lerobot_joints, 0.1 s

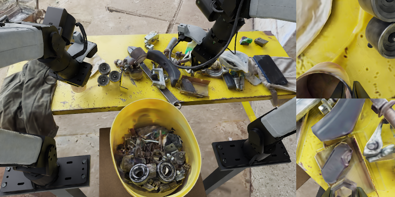R joints 23 82 60 -56 -6 -24, 253 -156 107, 14 17 -97, 74 -68 -1, 19. L joints -15 72 40 -37 6 12, 252 193 69, 32 -20 -93, -48 -88 2, 8. Camera -174 80 567, 56 -13 -82, -13 -99 6
{"right_j1.pos": 22.7, "right_j2.pos": 82.0, "right_j3.pos": 59.5, "right_j4.pos": -55.8, "right_j5.pos": -5.9, "right_j6.pos": -24.1, "right_grip.pos": 19, "left_j1.pos": -15.0, "left_j2.pos": 71.7, "left_j3.pos": 40.0, "left_j4.pos": -36.8, "left_j5.pos": 6.1, "left_j6.pos": 12.0, "left_grip.pos": 8}

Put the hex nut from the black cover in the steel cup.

{"right_j1.pos": 22.7, "right_j2.pos": 82.0, "right_j3.pos": 59.5, "right_j4.pos": -55.8, "right_j5.pos": -5.9, "right_j6.pos": -24.1, "right_grip.pos": 0, "left_j1.pos": -14.8, "left_j2.pos": 73.4, "left_j3.pos": 36.7, "left_j4.pos": -32.4, "left_j5.pos": 8.6, "left_j6.pos": 13.0, "left_grip.pos": 0}
